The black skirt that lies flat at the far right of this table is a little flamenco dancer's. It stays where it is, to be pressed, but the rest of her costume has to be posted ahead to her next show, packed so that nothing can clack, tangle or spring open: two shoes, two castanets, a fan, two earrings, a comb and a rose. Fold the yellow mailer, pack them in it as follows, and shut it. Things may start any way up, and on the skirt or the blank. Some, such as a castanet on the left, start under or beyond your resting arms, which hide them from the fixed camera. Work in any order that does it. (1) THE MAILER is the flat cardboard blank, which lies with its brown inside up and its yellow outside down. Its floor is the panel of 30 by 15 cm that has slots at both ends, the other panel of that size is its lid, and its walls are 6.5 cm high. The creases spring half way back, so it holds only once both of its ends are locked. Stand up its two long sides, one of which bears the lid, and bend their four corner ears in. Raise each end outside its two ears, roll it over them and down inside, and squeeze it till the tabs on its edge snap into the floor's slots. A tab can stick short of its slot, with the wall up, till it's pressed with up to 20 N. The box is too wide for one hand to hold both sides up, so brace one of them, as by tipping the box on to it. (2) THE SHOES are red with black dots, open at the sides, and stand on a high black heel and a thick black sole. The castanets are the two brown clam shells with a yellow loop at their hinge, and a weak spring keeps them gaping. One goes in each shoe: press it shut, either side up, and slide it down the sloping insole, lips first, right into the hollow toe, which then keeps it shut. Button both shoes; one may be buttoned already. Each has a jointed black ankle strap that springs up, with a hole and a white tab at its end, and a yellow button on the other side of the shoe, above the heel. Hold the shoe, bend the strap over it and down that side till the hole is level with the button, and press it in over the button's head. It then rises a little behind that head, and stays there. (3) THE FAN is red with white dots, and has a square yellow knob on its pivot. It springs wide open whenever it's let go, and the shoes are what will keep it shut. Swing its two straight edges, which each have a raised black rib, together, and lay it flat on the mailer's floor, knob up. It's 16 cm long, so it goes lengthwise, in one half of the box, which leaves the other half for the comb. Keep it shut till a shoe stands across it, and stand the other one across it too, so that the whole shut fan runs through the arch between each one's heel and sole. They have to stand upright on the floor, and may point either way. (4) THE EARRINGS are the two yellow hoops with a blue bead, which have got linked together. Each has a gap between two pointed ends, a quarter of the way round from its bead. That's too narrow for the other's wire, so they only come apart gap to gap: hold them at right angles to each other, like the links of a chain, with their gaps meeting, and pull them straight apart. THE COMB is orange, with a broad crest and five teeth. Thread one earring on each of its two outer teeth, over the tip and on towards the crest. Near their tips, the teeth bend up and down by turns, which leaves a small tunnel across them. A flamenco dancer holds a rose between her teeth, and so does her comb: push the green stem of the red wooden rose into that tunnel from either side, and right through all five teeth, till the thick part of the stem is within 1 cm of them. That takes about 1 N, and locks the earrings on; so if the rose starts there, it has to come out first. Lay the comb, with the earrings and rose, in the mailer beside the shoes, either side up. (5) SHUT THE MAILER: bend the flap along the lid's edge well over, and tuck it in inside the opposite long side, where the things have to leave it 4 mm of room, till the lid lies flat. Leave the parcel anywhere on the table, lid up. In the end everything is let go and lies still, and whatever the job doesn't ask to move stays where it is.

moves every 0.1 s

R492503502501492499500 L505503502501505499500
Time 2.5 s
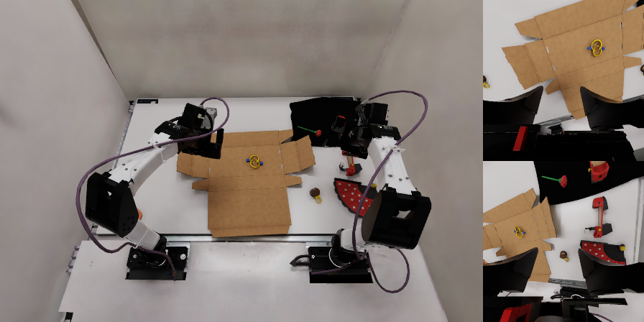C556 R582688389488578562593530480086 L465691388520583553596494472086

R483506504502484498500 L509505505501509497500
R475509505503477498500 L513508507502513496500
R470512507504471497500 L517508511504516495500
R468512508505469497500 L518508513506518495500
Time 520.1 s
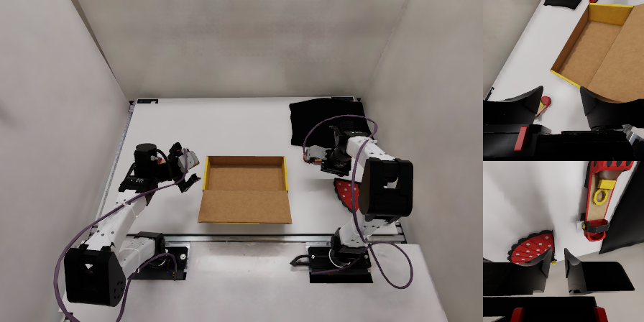C556 R593719382499598519520482596024 L455692375569543558547535419086

R503505494495501499500
R503506493494501499500
R503506492494501500500
R502506492494501500500
R502506492494501500500
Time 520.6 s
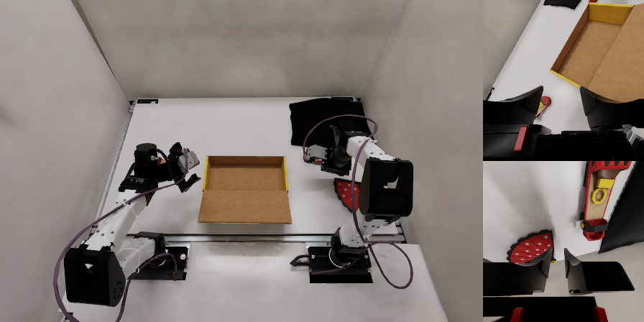C556 R593718383499598519520481596024 L455692375569544558546535419086

R502506492494501500500
R502506492494501500500
R502506492494501500500
R502506492494501500500
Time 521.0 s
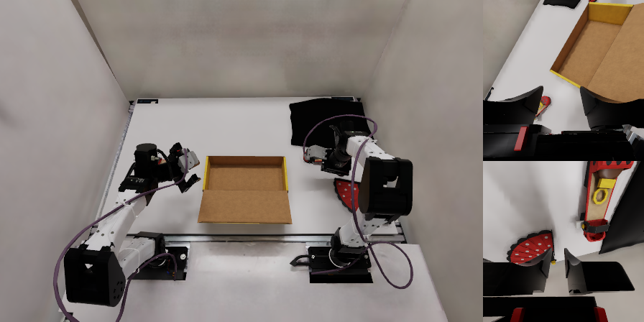C556 R593719383499598518520482596024 L455692375569544558546535419086

R502504492495500500500
R501502493496500500500
R501501495
R500500495
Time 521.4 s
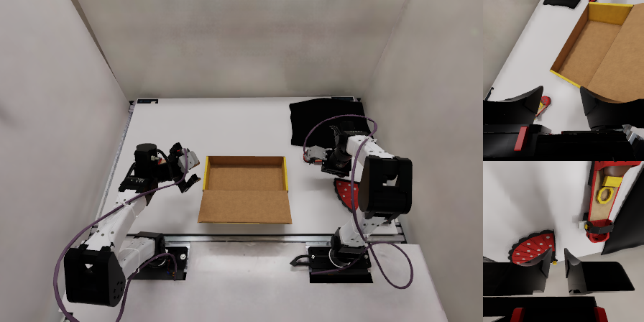C556 R594720382499599516521484597024 L455692375569544558546535419086

R500501496
R500501496
R500501496
R500501496
R500501495
R500501496
R500501496
R500501497
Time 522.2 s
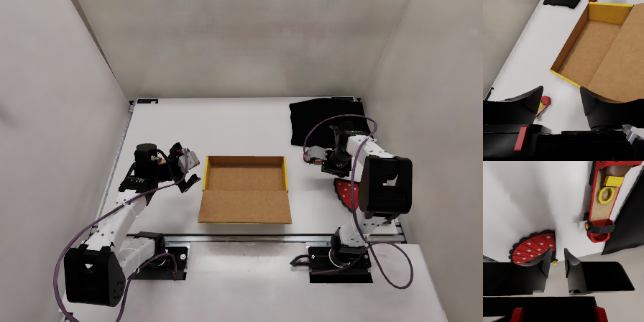C556 R594720381499599515521485597024 L455692375569544558546535419086

R500501497
R500501497
R500501497
R500501497
R500501497
R500501498
hold
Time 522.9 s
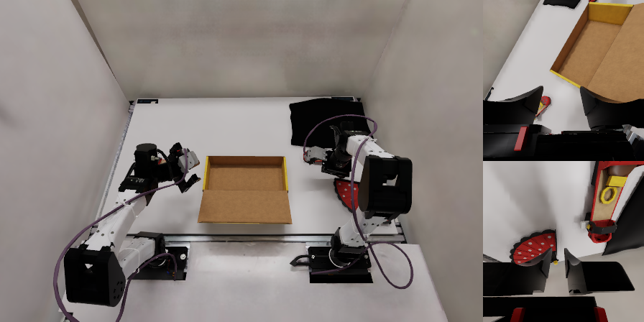C556 R594720381499599514521486597024 L455692375569544558546535419086

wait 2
R501508499497501500500
R502515498494502500500
R502515498494502500500
R502514499495502500500
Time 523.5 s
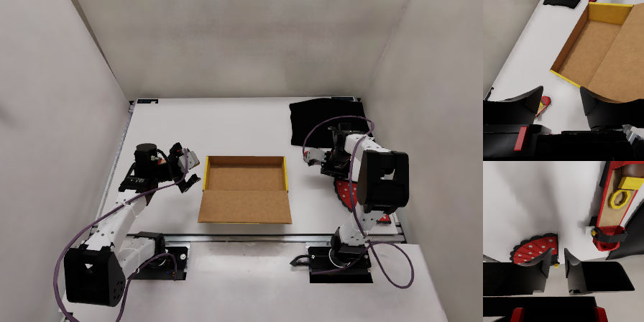C556 R594724380499600508521492597024 L455692375569544558546535419086

R501511500496502501500
R501511501496502501500
R500509500497502501500
R500507499497501501500
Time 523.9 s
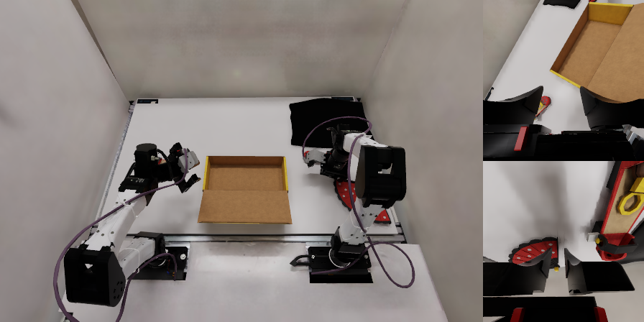C556 R594728380499600504521496598024 L455692375569544558546535419086

R499506499
R499508500497501501500
R499510499497502501500
R499510500497502501500
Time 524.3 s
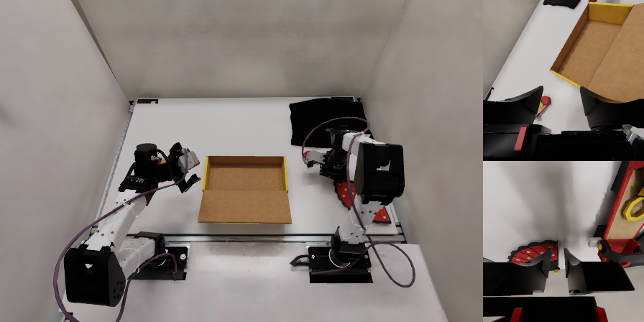C556 R594730381499600502521499598024 L455692375569544558546535419086

R499506499
R499502500
hold
hold
hold
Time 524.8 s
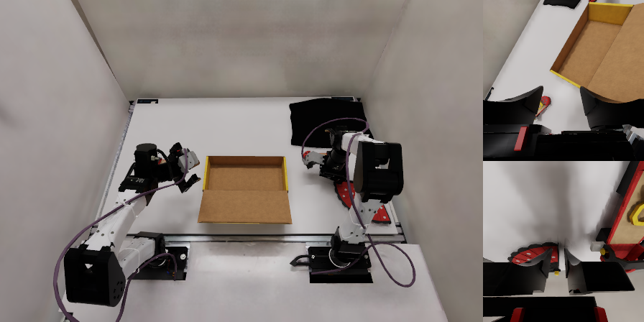C556 R594731380498600500521501598024 L455692375569544558546535419086

R500499501500501500476
R500499501500501500476
R500500501500501500486
hold
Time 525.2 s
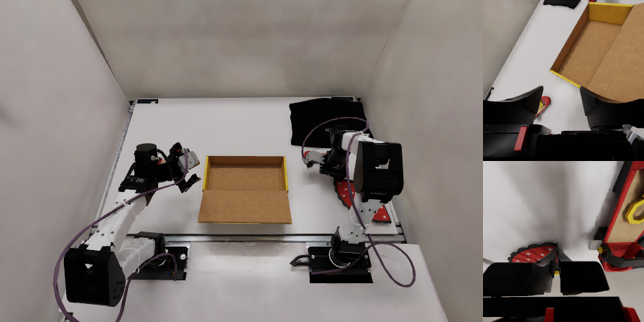C556 R594731381499600500522500598003 L455692375569544558546535419086

hold
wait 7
R500489499 L500500498
R500478499 L500500497
R498464503 L500500496500499499500
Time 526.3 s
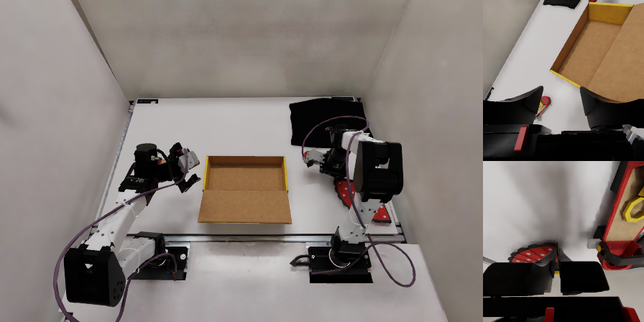C556 R595729381499600500523501597003 L455692375569544558546535419086

R497453504 L500500495
R497456503 L500501495
R495453501 L500503494498499499500
R494453498 L500505494497498499500
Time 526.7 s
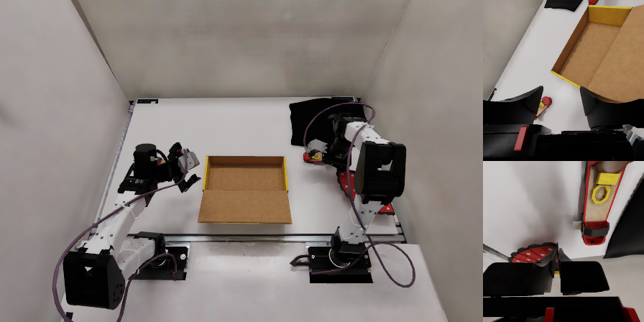C556 R595718385499600502524499597003 L455690375569543559546536419086

R494457497 L500506494497498499500
R492453498 L500506493496498499500
R489453497 L499507492496498499500
R489457496 L499508492496498499500
